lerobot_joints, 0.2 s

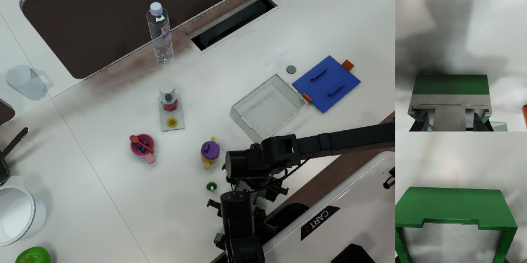R joints 58 131 111 -64 -6 117, 226 107 31, -8 14 -99, -85 -53 -1, 66. L joints -29 62 29 -26 13 -153, 203 145 47, 27 -43 -86, 85 53 0, 36. Camera 206 291 772, 30 -21 -93, -57 -82 0
{"right_j1.pos": 58.0, "right_j2.pos": 131.1, "right_j3.pos": 111.1, "right_j4.pos": -63.7, "right_j5.pos": -6.0, "right_j6.pos": 117.2, "right_grip.pos": 75, "left_j1.pos": -29.1, "left_j2.pos": 62.5, "left_j3.pos": 29.3, "left_j4.pos": -26.4, "left_j5.pos": 12.8, "left_j6.pos": -153.2, "left_grip.pos": 41}

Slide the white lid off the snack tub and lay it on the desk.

{"right_j1.pos": 58.0, "right_j2.pos": 131.6, "right_j3.pos": 111.4, "right_j4.pos": -63.9, "right_j5.pos": -6.4, "right_j6.pos": 116.8, "right_grip.pos": 59, "left_j1.pos": -29.2, "left_j2.pos": 62.6, "left_j3.pos": 29.2, "left_j4.pos": -26.5, "left_j5.pos": 12.8, "left_j6.pos": -153.6, "left_grip.pos": 42}
